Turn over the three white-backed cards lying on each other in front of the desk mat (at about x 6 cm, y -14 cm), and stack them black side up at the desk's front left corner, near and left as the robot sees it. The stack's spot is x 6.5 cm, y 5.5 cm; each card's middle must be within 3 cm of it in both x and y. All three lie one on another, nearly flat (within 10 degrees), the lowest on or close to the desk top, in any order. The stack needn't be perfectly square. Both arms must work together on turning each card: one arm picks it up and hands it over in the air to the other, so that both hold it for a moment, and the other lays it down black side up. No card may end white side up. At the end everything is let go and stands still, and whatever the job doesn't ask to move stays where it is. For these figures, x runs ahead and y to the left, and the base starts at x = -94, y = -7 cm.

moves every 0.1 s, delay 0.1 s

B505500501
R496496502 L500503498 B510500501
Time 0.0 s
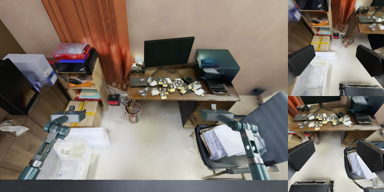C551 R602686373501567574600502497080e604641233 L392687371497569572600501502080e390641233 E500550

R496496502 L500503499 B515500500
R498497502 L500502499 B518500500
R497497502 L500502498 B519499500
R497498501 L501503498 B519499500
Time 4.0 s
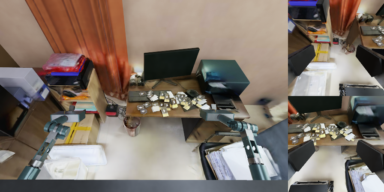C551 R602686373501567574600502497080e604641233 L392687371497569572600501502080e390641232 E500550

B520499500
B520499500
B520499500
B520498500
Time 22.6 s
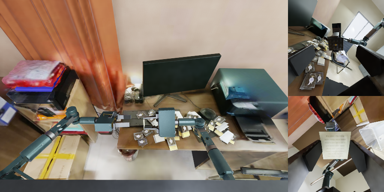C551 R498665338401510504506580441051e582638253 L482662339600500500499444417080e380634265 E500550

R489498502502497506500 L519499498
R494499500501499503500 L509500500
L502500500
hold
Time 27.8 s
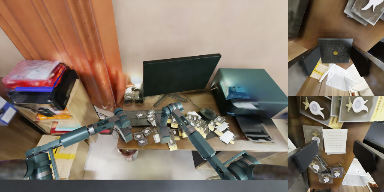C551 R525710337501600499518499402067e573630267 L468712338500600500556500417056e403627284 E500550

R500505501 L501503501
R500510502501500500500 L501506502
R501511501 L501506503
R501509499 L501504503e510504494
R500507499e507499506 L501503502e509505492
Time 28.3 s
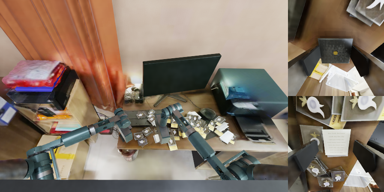C551 R525713337500600500518500402067e574630268 L468714341500600501556501417056e405627284 E500550

R500505500e508499507 L503503498
R502502502
hold
hold
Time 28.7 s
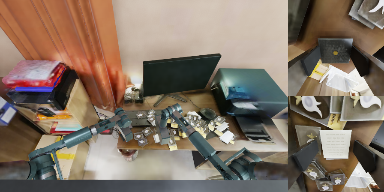C551 R525715337500600500518500402067e575630269 L468715340500600501556500417056e406627282 E500550

hold
R500500500500500500490 L500500500
R500500500500500500490 L500499500
R500501500500500500486 L500499500500500500518
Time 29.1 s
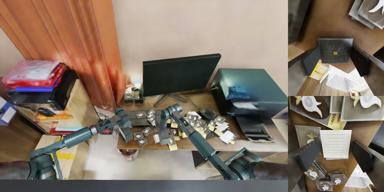C551 R525715337500600500518500402060e575630269 L468715340500600501556500417056e406627282 E500550

R500501500500500500488 L500500500500500500518
R500500500500500500495 L500500501500500500506
hold
hold
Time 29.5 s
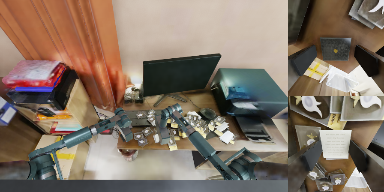C551 R525715337500600500518500402051e576630269 L468715340500600501556500417073e405628282 E500550

R500500500500500500506
R500489500 L500489500
R499478500 L499477500
R495464502504496508500 L499464500500500490500
R492453502507493516500e532514484 L499455500500500480500
R493456500509492521500e537515478 L495459501500500474500e460514473
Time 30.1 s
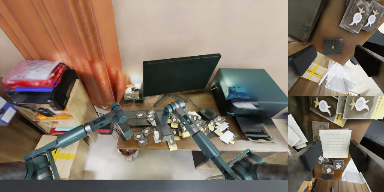C551 R522699338488599505523508403051e581632265 L470699340515599500555492417073e398629279 E500550

R492462501510490523500 L496464500500500471500e463513469
R492468501510490524500 L496470499500499470500
R490471501510490525500 L497473500500499470500
R490475500510491525500 L498476499499499471500
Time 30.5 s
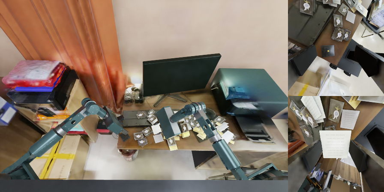C551 R517684339451586514531533411051e594637256 L470685339558582499545468416073e385634268 E500550

R489477500510491525500 L499476500500499470500
R488480499510490524500 L501478500500499470500
R487481500510490525500 L502479500499499471500
R485482500510490526500 L505479500499499470500
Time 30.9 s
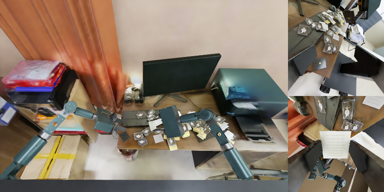C551 R511674339423562517527556421051e599639249 L470675339585553499528453416073e380635260 E500550

R483483501510490525500e484502498 L508479501499499470500
R480485501510490525500e475500507 L517479500499499470500
R476484501510490526500 L524479501499499470500
R477488501508492521500 L530485501499499482500
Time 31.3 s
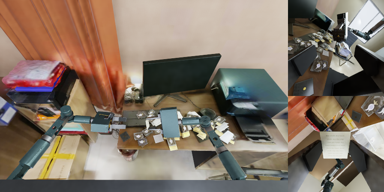C551 R503667338404526509514575435051e593639249 L475666338599510499505444417073e387637258 E500550

R479492502506494517500 L533491502500499495500
R483495501504495512500 L526494500
R487497501502497507500 L518498499
R493498501501499503500 L509500500
